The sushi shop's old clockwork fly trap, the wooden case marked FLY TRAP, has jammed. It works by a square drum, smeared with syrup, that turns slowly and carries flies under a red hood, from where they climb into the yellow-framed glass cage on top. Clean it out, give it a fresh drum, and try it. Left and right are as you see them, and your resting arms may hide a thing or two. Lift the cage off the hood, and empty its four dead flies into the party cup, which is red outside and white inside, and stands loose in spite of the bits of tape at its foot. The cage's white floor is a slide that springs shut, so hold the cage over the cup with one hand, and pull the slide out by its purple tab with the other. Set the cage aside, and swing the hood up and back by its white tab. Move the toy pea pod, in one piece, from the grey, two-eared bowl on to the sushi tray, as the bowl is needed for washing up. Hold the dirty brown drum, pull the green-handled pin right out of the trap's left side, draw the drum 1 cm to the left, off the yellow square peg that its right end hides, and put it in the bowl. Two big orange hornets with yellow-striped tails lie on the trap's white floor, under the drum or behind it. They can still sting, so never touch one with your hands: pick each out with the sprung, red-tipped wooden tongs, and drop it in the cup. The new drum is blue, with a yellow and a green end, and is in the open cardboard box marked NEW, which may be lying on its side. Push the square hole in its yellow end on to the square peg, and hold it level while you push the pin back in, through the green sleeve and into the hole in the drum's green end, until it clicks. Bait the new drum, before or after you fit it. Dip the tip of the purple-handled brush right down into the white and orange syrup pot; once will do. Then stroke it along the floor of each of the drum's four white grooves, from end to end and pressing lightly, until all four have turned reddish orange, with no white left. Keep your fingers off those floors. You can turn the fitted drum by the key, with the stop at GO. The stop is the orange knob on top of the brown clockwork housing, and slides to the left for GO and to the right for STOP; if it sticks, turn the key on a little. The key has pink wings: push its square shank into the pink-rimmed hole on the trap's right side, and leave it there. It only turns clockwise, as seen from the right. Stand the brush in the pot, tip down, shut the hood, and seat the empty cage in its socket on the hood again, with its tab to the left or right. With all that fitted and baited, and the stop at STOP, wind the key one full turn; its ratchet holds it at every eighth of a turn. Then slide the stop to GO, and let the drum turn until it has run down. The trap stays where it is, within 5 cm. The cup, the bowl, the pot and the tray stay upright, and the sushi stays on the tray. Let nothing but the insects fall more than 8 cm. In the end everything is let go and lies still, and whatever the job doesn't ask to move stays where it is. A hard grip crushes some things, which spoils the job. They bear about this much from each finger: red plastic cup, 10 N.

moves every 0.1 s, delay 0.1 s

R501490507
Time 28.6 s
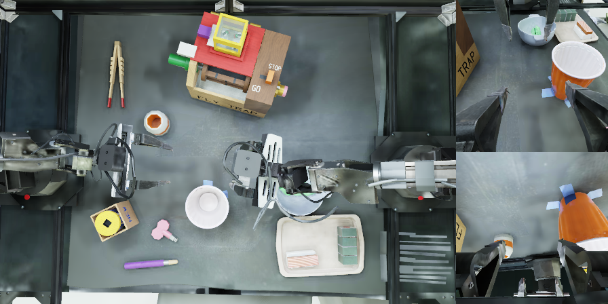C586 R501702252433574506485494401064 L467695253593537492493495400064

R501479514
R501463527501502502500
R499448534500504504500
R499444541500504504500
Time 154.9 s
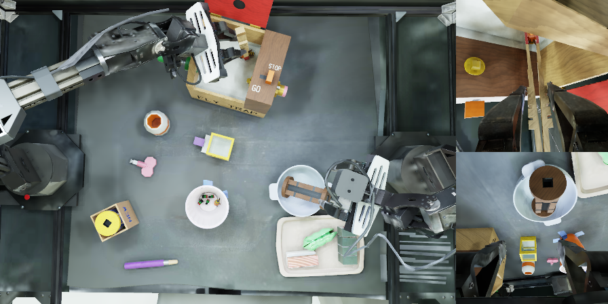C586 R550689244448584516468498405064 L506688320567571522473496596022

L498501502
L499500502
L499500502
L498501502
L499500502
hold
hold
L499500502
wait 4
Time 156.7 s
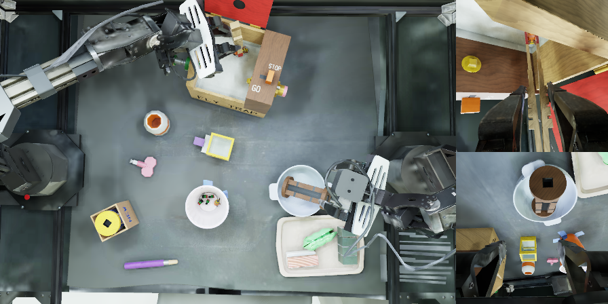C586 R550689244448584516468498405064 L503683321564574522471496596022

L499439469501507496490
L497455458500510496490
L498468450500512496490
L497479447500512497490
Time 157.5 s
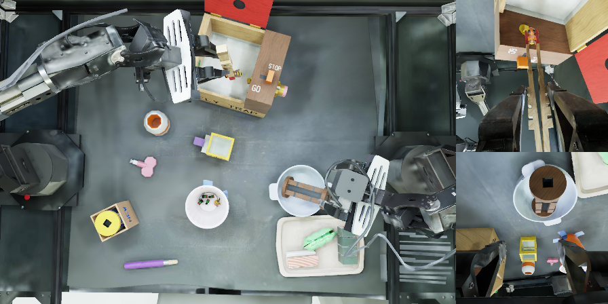C586 R550689244448584516468498405064 L497665298569572509490497599022

L494494446498512497490
L494496446499512498490
L494498447499512498490
L493500448498512498490
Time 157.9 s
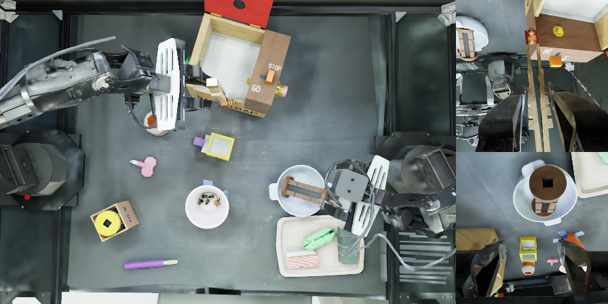C586 R550689244448584516468498405064 L493665283570572500502498600022

L493500448498512498490
L493502448498512498490
L493504448498512498490
L492505449498512498490
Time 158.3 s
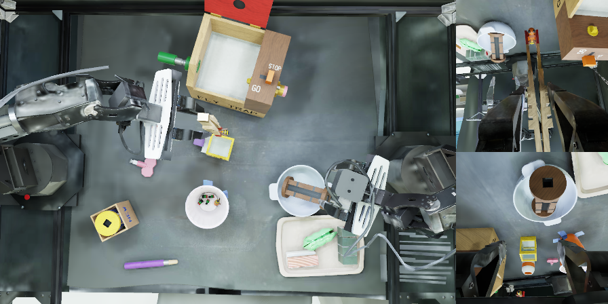C586 R550689244448584516468498405064 L490666270570571492512499599022

L492506450498512498490
L492508449498512499490
L492509450498511499490
L492510450498511499490
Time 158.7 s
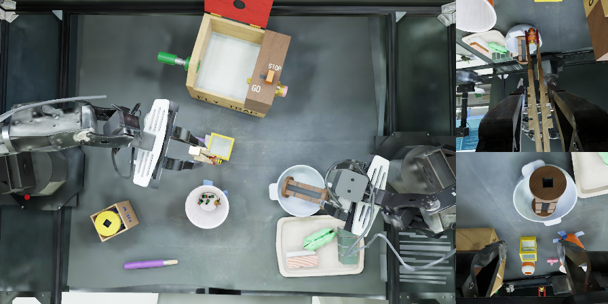C586 R550689244448584516468498405064 L487669256569570483524500597022

L491512451498511499490
L491513452498511499490
L495508465499508499490
L496511471499507499490
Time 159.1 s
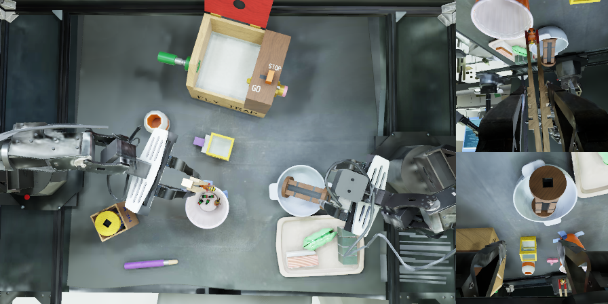C586 R550689244448584516468498405064 L484674242567570475535501594022

L497515476499505499490
L497517476498505499490
L497514478498505499490
L499513484498503500490
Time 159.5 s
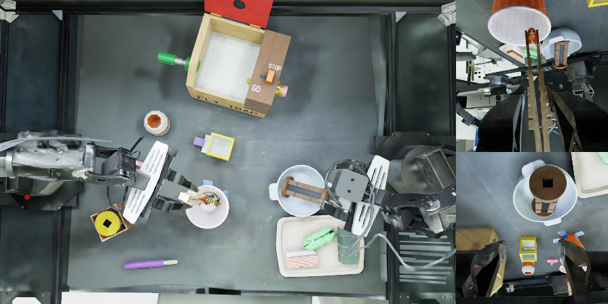C586 R550689244448584516468498405064 L482678237566569471539500592022

L500514488
L501514490
L500513490
L500512490
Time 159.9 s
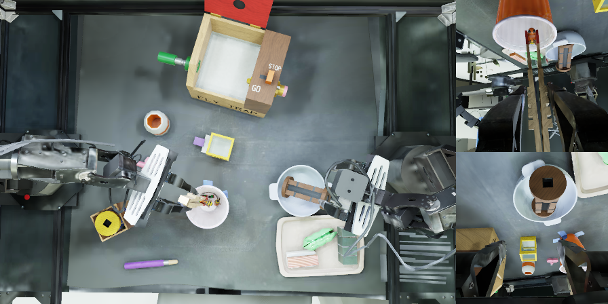C586 R550689244448584516468498405064 L482682236567569471540500592022

L501512490
L501512490
L501510491
L500506491
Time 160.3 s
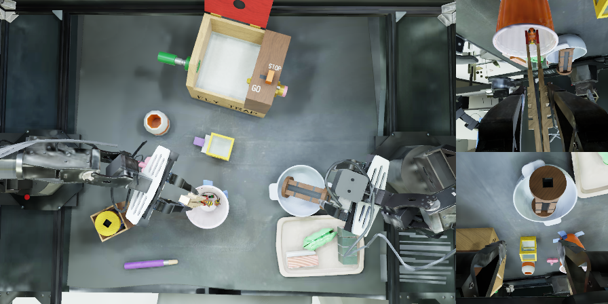C586 R550689244448584516468498405064 L482685236567568471540501592022

L500505491
L500504491
L501503491
L501502491
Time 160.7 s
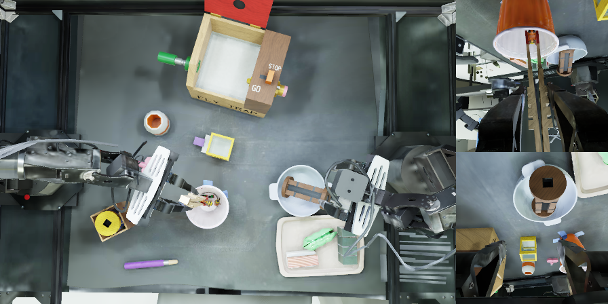C586 R550689244448584516468498405064 L482686236567568471540501592022

L500503491
L500502492
L501501496
L501499498
